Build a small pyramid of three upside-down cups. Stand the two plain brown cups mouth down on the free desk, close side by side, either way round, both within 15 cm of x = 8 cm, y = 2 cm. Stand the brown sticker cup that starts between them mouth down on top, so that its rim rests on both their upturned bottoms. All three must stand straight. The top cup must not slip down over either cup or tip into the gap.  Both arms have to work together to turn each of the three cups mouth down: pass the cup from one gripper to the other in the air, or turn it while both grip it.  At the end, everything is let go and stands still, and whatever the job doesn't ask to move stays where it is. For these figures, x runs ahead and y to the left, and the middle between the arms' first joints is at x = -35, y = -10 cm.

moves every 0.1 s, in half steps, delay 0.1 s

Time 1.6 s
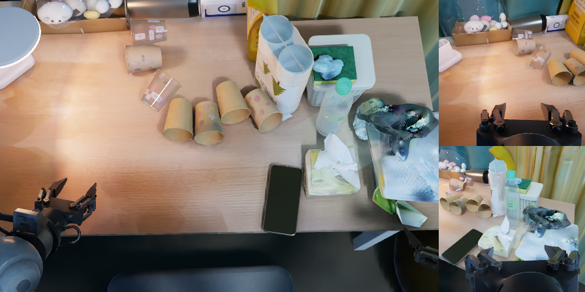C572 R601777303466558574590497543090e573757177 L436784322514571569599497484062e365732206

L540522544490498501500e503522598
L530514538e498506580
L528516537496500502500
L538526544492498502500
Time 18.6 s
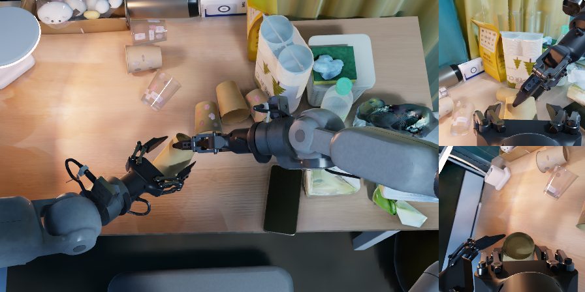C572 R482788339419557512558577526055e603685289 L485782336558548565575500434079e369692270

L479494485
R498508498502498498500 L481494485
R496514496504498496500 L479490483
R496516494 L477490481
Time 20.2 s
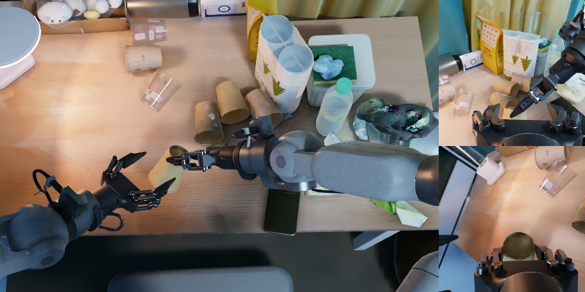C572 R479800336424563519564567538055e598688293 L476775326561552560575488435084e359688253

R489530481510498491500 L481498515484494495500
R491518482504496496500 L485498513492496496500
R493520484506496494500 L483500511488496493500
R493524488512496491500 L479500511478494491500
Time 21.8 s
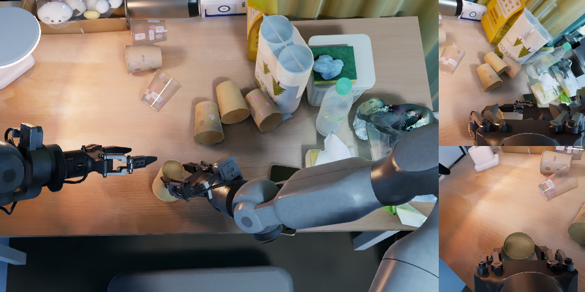C572 R475813332441571539575529560055e584692302 L469770331574560531567436463088e358686251

R498504494508498492500 L488498509484498493500
R498504492508496492500 L483500511482496493500
R495506490510496493500 L483500511484496493500
R498504496506498494500 L488502509490496498500
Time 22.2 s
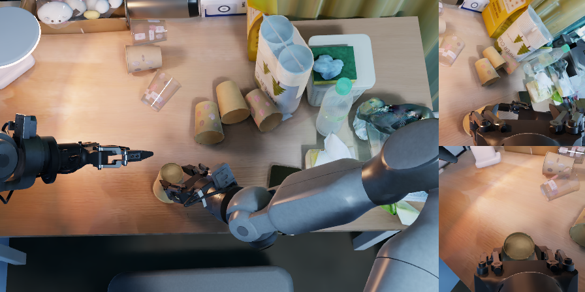C572 R475814332444571543575522562055e581692304 L468768331577559525564429470088e359686252

R495506490508496492500 L488504509490496498500
R498508494517496487500 L488502505486496495500e507482516
R495506490512496491500 L488502507488496495500e509478516
R493508486508494492500 L488506505494498500500
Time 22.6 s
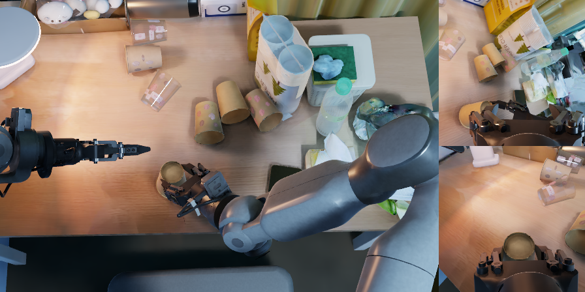C572 R475815332448571549576511565055e575692306 L467767332579557522561424477088e359685254

R496510494513496489500 L490506503
R495512490510496491500 L492506504
R491512486506496494500 L494504502e505482510
R498508492 L494506502e505482510
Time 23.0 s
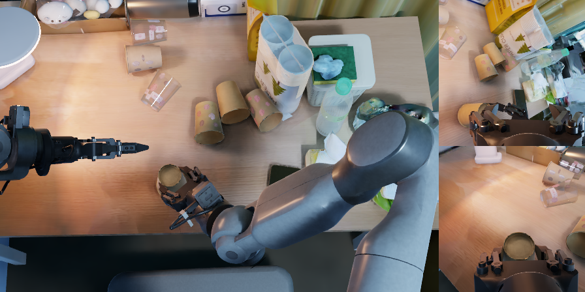C572 R474816331452570553575501567055e570694307 L466768333579557522561424479088e360683255

R498504494e504508498 L494504502
Re508506496 L496502502
hold
hold
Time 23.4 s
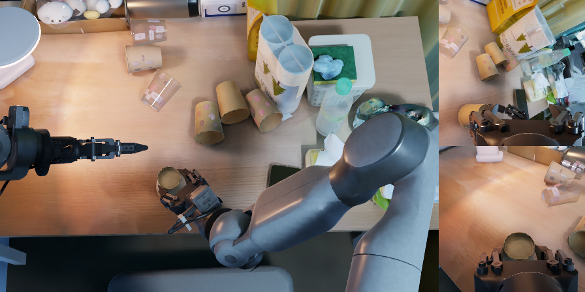C572 R474817330452570553574500567055e569695308 L466768333579558522561424479088e361681256

hold
hold
hold
hold
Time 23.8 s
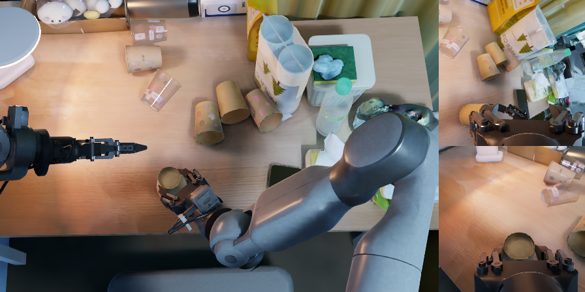C572 R474817330452570553574500567055e569695308 L465768333579558522562424479088e361681256

hold
R502502498
R502504498498500498500
R502504498
R502504498
R502504498498500498516
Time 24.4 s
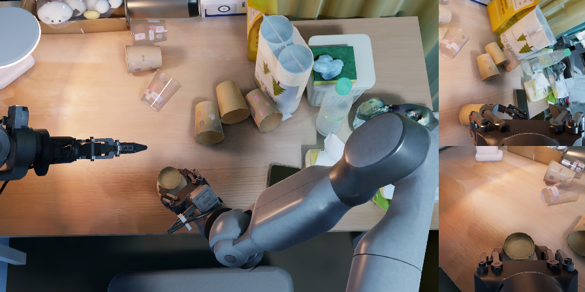C572 R474817330452570553574500567055e569695308 L465768333579558522561424479088e361681256

R502504498498500498516
R504492496500500500512
R506480496
R508472492
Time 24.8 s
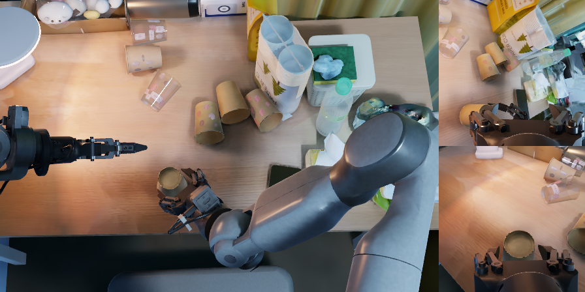C572 R475817329453571552574500567070e570694307 L465768333579558522561424479088e361681256

R508470492
R510472491
R510472491
R510470493
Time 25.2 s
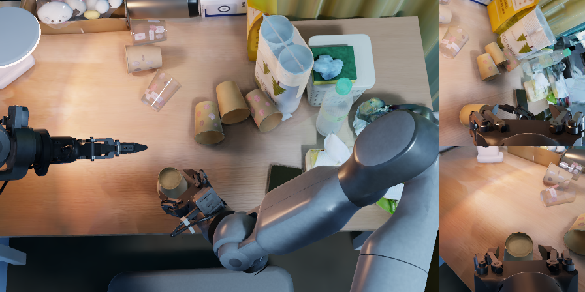C572 R476812327453571552574500567070e572691307 L465768333579558522561424479088e361681256

R506480496e518490493
R512482503e522490491
R516478505
R518472507498502500500
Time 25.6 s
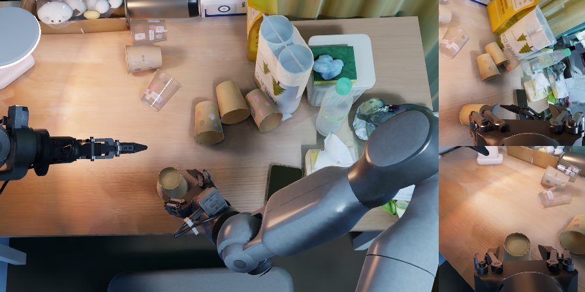C572 R479807326453571552574500567070e576688306 L465768333579558522561424479088e361681256

R514478507
R511488517
R511498523498502500500
R516500531498506498500
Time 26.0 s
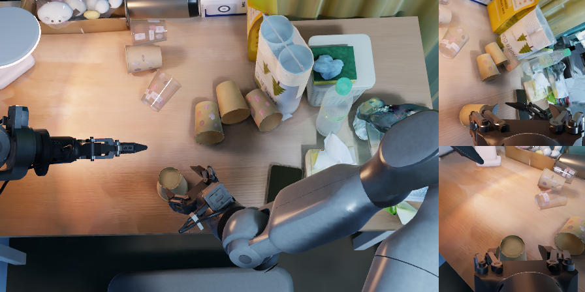C572 R481805328453572551574501567070e579685304 L465768333579558522561424479088e361681256

R516500535
R512498533
R516500533498504498500
R511500523
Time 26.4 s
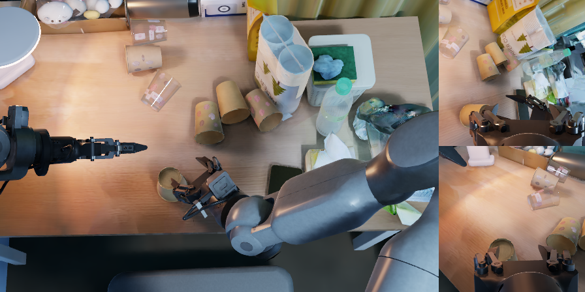C572 R484806333455573551576501565070e581684303 L465768333579558522561424479088e361681256

R507498524500504500494e512504495
R511500525500502500494e514504493
R514502531498504500495
R514502531
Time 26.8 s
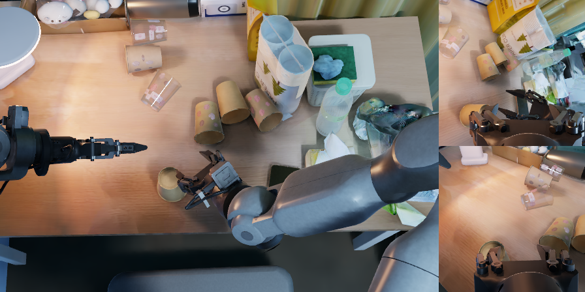C572 R486807338457574551577501563065e583683303 L465768333579558522561424479088e361681256

R514498533500504500500
R516500533
R514500533498504498500
R516500533
